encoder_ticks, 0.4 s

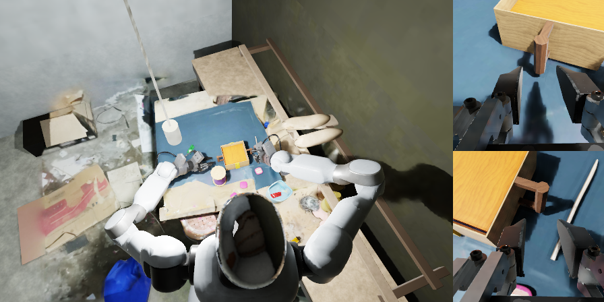R joints 17 47 -84 90 93 -17 21, 602 -119 95, 57 28 -77, 51 -86 6, 30. L joints 26 -48 27 -66 -41 1 37, 590 122 60, 44 -76 -48, -85 -53 7, 33. Camera -86 40 1342, 50 0 -87, -3 -100 -2
2240,2586,1092,3076,3108,1857,2283,30,2342,1499,2358,1293,1577,2056,2465,33

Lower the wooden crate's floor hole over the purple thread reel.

2232,2608,1093,3041,3096,1869,2263,30,2342,1499,2360,1294,1577,2055,2465,33
